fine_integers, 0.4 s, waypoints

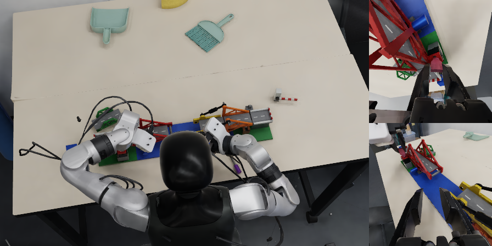R 269 -44 91, 42 80 -42, 86 -50 -10, 29. L 270 173 86, 8 21 -97, -92 39 1, 22. Camera -355 48 1332, 48 -5 -87, -10 -100 0
26918,-4449,9072,-19725,-10468,-11786,2882,26995,17283,8611,-16220,24623,1924,2169

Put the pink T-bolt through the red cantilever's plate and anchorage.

23135,-12830,6667,-22686,-7187,-13627,2900,27262,17305,8652,-19238,22483,2354,1718
